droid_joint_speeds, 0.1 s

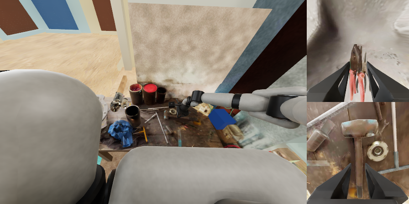R joints -53 41 -75 -90 13 37 -43, 477 -142 41, 1 19 -98, 99 -12 -1, 36. L joints -42 67 -50 -70 73 51 -8, 448 505 89, 21 4 -98, 9 -100 -2, 43. Torso joints 560. Base. Camera 65 62 614, 69 -1 -73, 1 -100 3

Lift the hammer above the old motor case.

[0.02, -0.02, 0.01, 0.04, -0.03, -0.05, 0.00, 0.60, 0.00, 0.00, 0.00, 0.00, 0.00, 0.00, 0.00, 0.51, 0.000, 0.000, 0.000, 0.00]
